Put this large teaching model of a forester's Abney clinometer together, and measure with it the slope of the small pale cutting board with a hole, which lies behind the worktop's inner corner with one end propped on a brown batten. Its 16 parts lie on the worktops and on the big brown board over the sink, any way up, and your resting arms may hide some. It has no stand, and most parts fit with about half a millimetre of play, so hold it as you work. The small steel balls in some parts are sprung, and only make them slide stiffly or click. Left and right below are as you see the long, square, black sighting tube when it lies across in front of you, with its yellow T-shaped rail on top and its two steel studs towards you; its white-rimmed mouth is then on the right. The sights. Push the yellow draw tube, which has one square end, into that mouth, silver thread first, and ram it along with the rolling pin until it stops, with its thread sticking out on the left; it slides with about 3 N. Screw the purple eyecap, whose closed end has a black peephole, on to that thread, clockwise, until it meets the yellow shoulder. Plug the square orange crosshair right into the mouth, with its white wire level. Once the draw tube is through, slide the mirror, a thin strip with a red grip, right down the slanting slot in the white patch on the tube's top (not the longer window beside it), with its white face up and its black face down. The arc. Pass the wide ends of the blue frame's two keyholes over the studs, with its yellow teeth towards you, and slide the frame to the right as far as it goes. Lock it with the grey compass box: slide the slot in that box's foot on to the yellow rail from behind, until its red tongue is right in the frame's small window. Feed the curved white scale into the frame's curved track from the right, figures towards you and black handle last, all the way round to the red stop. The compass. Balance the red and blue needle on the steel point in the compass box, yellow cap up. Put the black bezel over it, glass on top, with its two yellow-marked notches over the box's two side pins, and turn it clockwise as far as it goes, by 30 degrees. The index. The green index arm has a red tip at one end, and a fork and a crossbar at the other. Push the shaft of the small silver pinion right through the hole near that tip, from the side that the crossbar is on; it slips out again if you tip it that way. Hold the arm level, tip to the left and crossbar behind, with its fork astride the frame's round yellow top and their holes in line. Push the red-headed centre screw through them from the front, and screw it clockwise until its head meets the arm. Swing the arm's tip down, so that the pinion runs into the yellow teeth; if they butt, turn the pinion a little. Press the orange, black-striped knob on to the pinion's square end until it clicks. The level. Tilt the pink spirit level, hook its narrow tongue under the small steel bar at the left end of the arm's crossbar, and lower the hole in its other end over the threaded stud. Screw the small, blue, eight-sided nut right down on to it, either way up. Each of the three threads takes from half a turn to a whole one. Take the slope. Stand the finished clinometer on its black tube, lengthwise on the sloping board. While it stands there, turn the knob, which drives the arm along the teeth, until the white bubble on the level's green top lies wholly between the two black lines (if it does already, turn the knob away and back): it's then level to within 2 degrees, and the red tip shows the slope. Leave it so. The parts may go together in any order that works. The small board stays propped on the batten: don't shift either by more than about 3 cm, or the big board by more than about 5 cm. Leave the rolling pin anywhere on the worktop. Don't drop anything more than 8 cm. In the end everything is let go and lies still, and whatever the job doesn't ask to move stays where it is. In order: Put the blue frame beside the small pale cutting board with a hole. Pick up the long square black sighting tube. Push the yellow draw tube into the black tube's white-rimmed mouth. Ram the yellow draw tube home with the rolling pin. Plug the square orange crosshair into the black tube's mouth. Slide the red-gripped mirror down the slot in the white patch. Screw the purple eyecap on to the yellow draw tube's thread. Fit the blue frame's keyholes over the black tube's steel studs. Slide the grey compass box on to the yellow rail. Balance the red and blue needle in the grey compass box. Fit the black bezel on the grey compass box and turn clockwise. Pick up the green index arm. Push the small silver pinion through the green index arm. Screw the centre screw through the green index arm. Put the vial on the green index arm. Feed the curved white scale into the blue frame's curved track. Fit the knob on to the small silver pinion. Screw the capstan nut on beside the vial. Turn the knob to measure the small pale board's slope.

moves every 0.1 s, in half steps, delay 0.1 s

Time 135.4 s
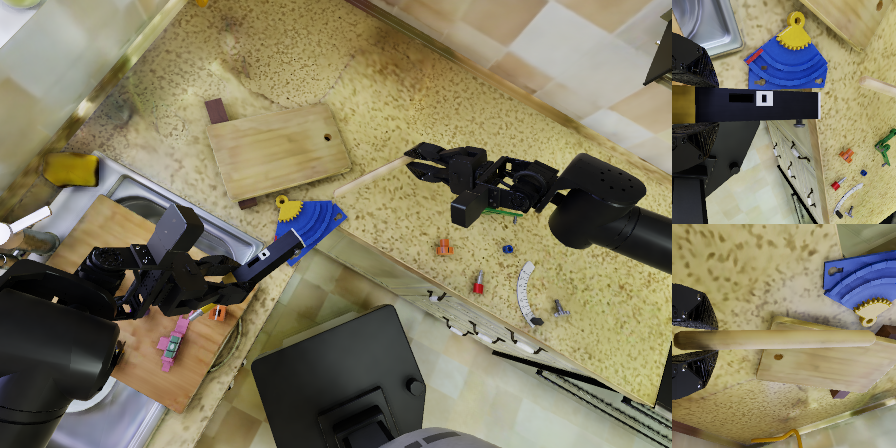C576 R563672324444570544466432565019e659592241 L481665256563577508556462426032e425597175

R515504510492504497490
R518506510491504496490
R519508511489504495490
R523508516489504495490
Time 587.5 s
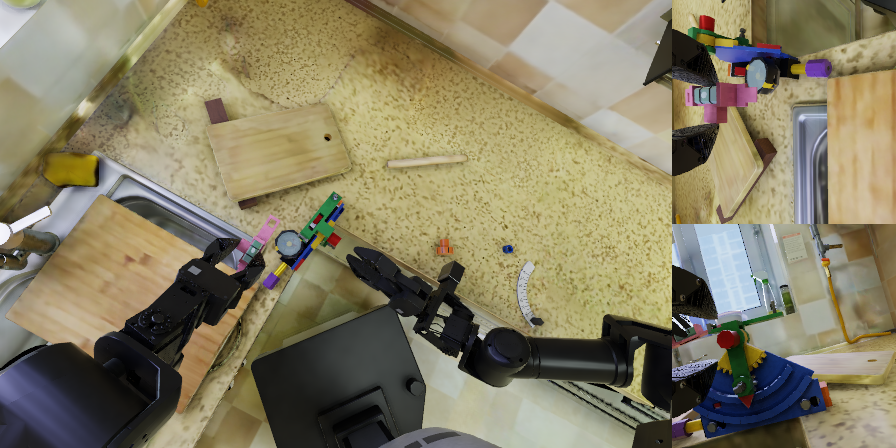C576 R530668270420500560485596478041e656629215 L481659270531579552414500550036e424596169

L556456549506508499490
L535468534506504499490
L537476531504504498490
L548478536503506499490
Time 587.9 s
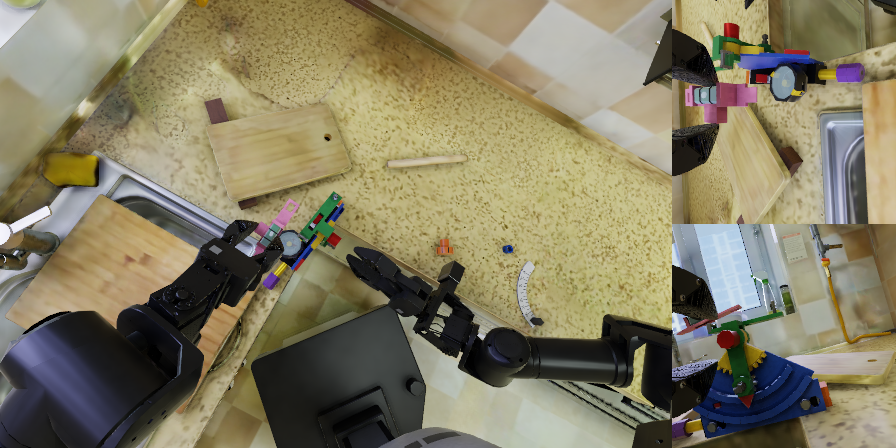C576 R530668270420500560485596478041e656629215 L489654277533578553415500553036e427596178

L565472540504508498490
L565482535504506498490
L563494532504506498490
L559498524501506498490
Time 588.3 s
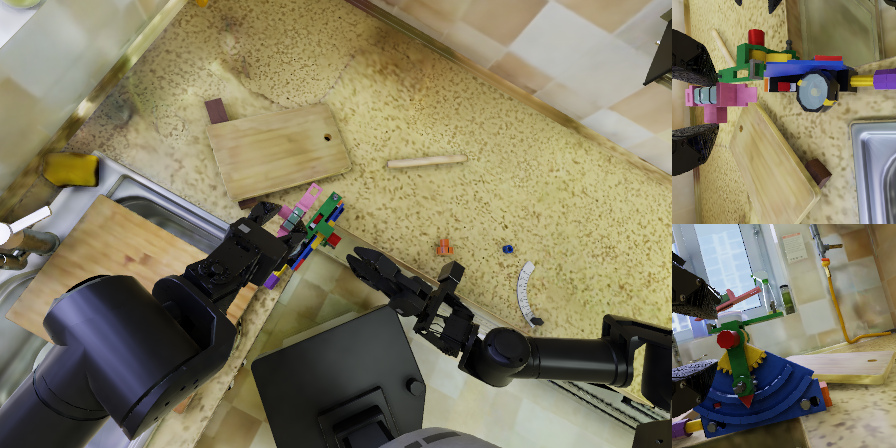C576 R530668270420500560485596478041e656629215 L501651284536577553418499557036e431597188

L542496520
L533502516501502498490e518516522
L526508511e516518516
L523510509
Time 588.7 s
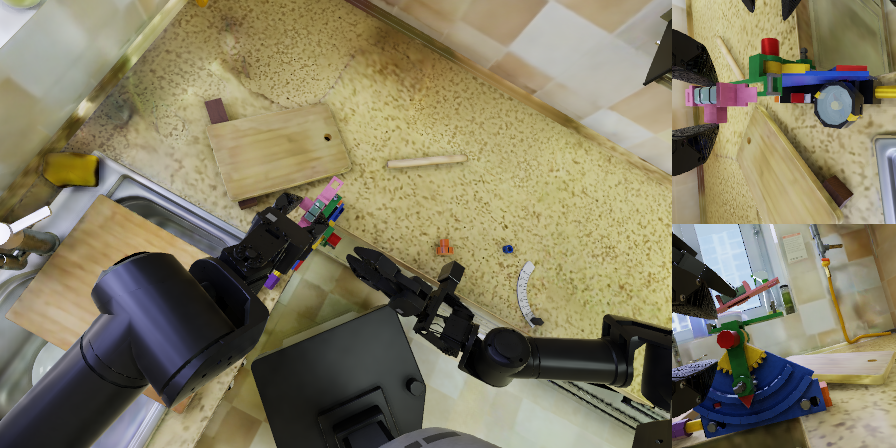C576 R530668270420500560485596478041e656629215 L509652288537576553419499559036e436600194

L519504508503502499490
L514504507
L512502504
L509504501
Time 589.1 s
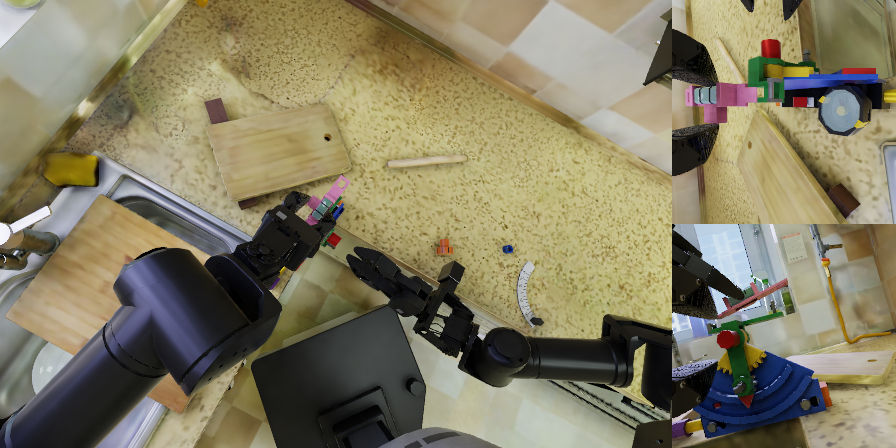C576 R530668270420500560485596478041e656629215 L512654289538576553419499559036e438602196

L503508502
L502512501
L503508499
hold
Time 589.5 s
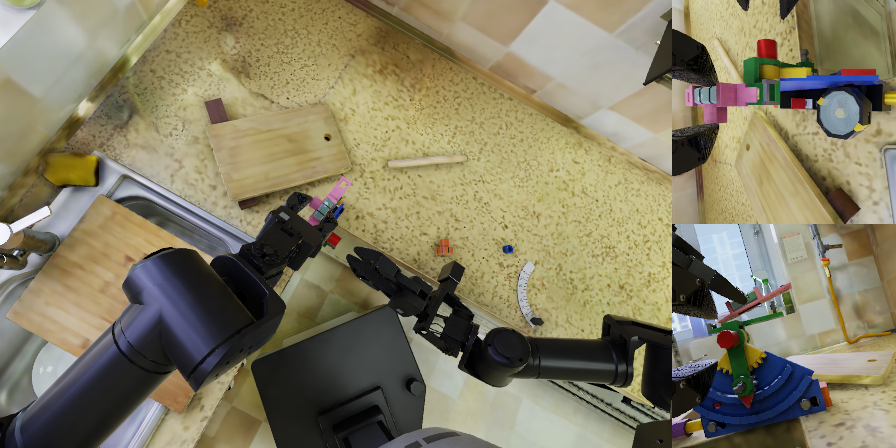C576 R530668270420500560485596478041e656629215 L513656290538576553419498559036e438603196

hold
L502496501
L502496501
L500496500
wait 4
L498500499
L495502497
L493504493
L492504490
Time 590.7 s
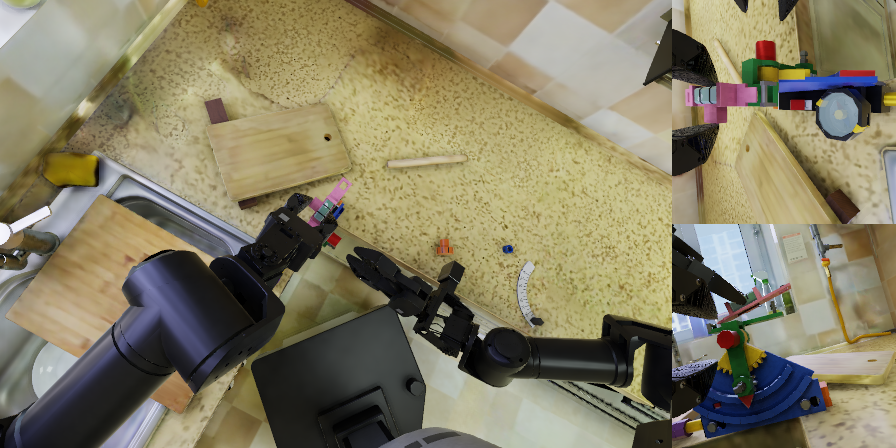C576 R530668270420500560485596478041e656629215 L513656289538575553420499559036e438603195

L492504487
L491504489
L493504493
L494504491
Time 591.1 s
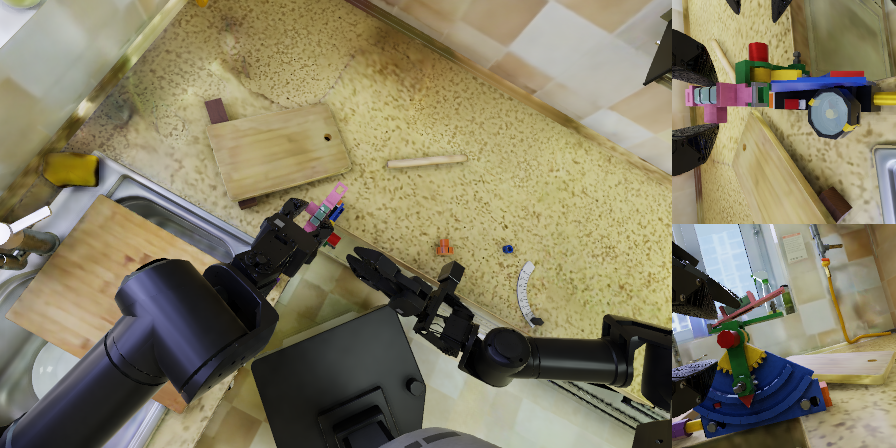C576 R530668270420500560485596478041e656629215 L511657287538576553419499559036e436603193

L492504490
L491504492
L495502494
L496502495
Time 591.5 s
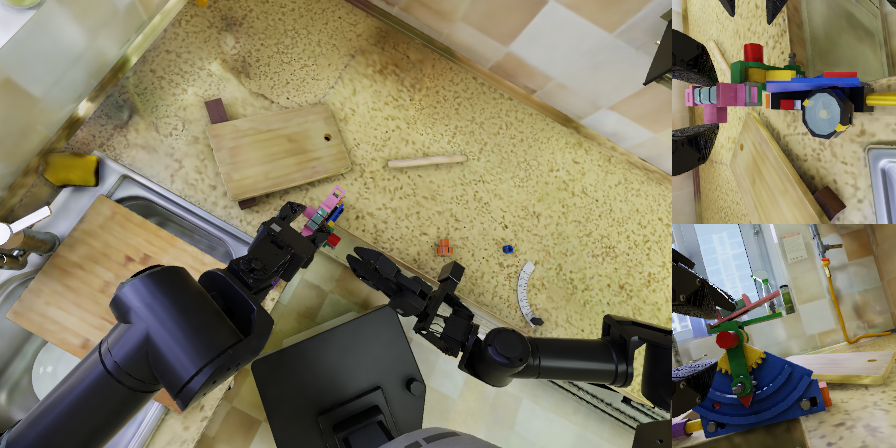C576 R530668270420500560485596478041e656629215 L510657285538576553420499559036e435603191

L497502498
hold
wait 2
L498502499495502504490
L498504499490502508490
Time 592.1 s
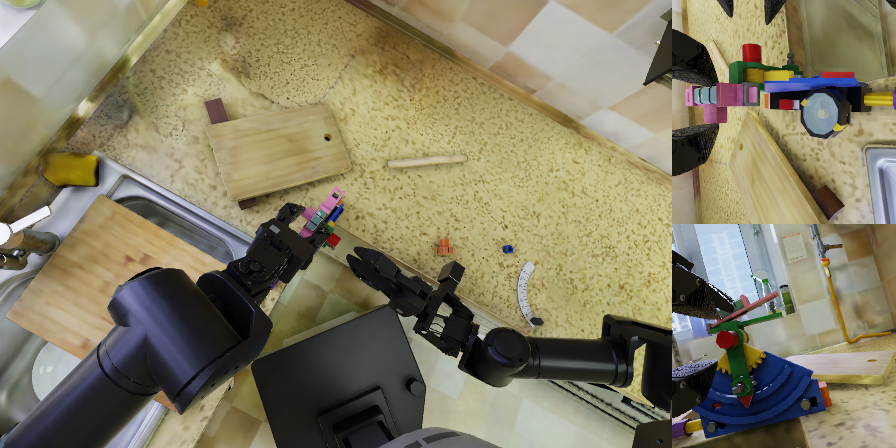C576 R530668270420500560485596478041e656629215 L509658285538576553420499559036e435603192

L503506502485500511490
L502508504484500513490
L502508504483500515490
L501510503483500515490
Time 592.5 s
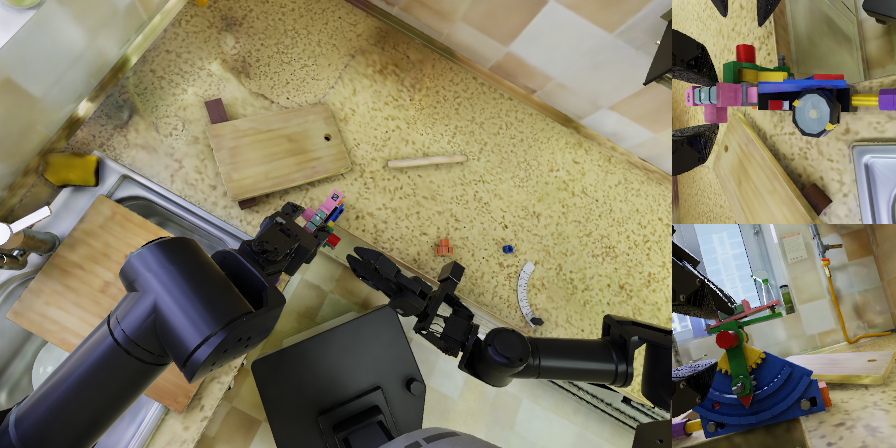C576 R530668270420500560485596478041e656629215 L510659285532584544420499560036e440600199

L503508502488500511490
L501506503490500508490
L500504500495500504490e507474515
Le501480506
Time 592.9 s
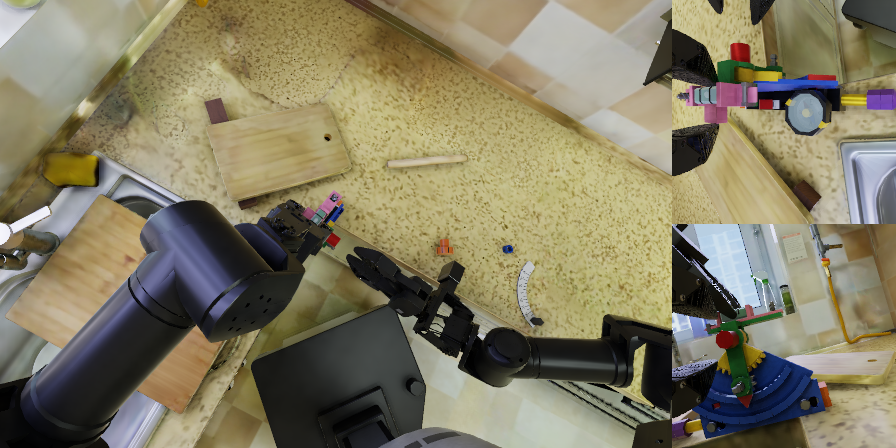C576 R530668270420500560485596478041e656629215 L510660285527589537420499560036e445596206

L497502498
L497502498
hold
hold
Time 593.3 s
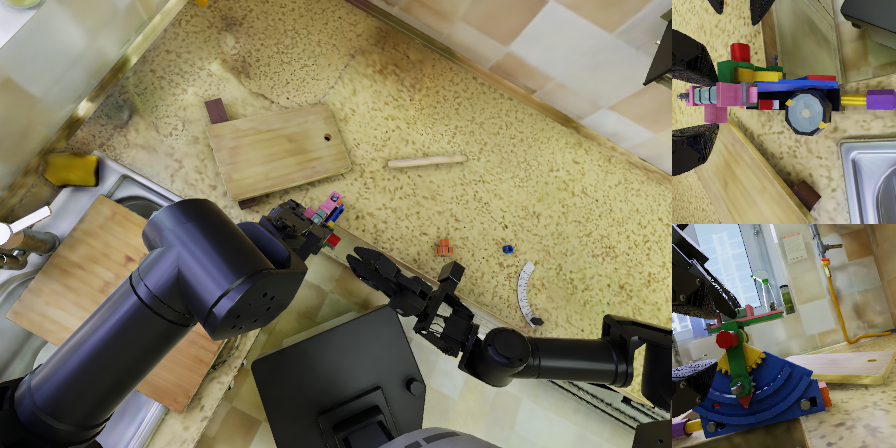C576 R530668270420500560485596478041e656629215 L510660285526589537420499560036e445594206

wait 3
Re499502497
R498500503497500501500e499504494
R494502505494500498500e498506492
R492504509491500499500e497508486
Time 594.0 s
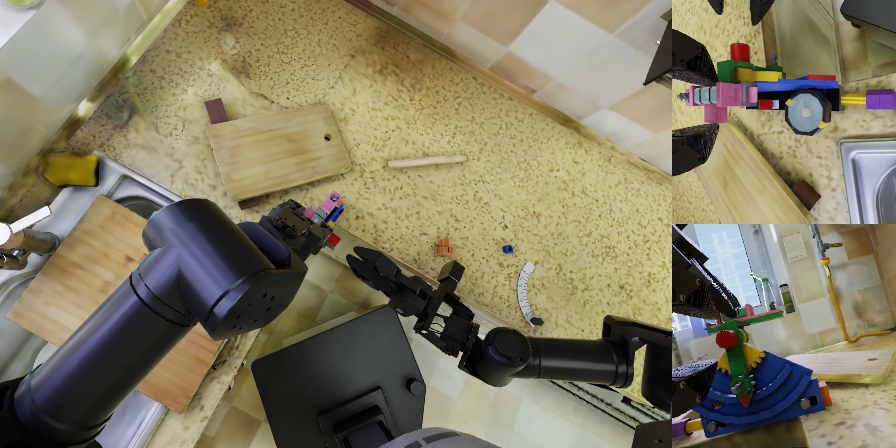C576 R529668270420502560485596477041e656629214 L510660285526589537420499560036e445594206

R492504509488500499500e498510482
R494506513485500497500e499510477
R495504514482500497500e499510473
R499504516482500497500e500510468
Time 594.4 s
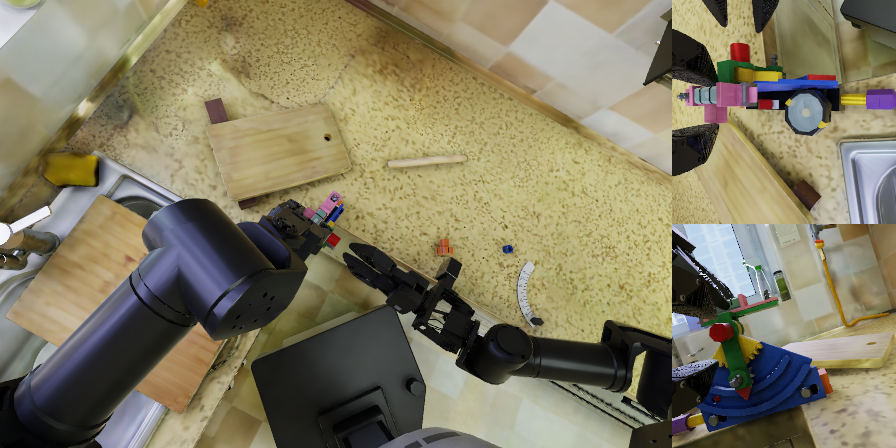C576 R527670272419510558488593466041e656631209 L510660285526589537420499560036e444594206

R506506516482498495500e501510464
R515506517482498495500e504508459
R524506519481500492500e505506455
R533510516480498491500e505504450
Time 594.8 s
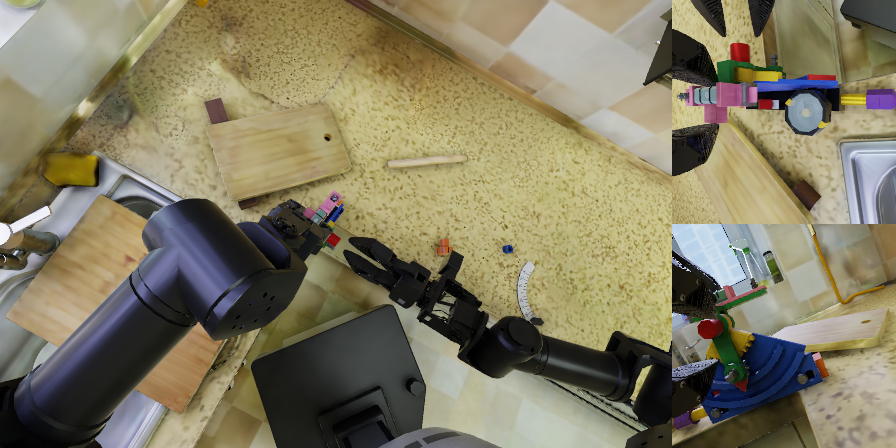C576 R529672274419521554493589455041e657632203 L510660285526589537420499560036e444594206

R545510512481498489500e508500447
R563516512481498485500e510494444
R574516505483498483500e509490441
R588518503482498480500e510486439
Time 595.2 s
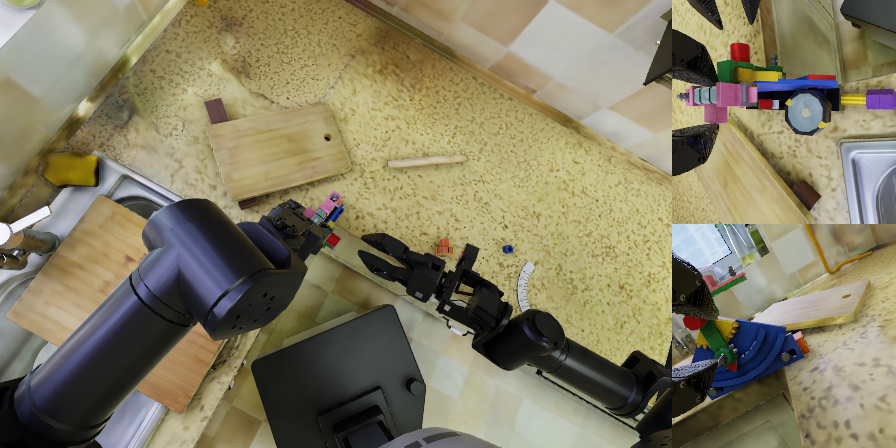C576 R538675275420536547503582443041e658632193 L510660285526589537420499560036e444594206

R601522494483498476500e510482436
R614522489484498474500e511476435
R626524480483498471500e511470435
R639524472484498467500e511466435
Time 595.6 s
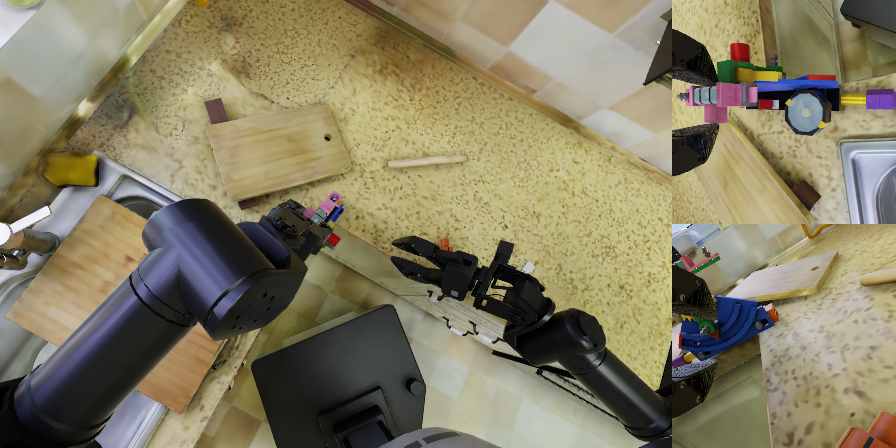C576 R558680272426555538519572433041e660628181 L510660285526589537420499560036e444594206

R647522463483498464500e511460435
R654518456483498461500e512456437
R657512448484498460500e509452441
R657504441484498460500e507450441
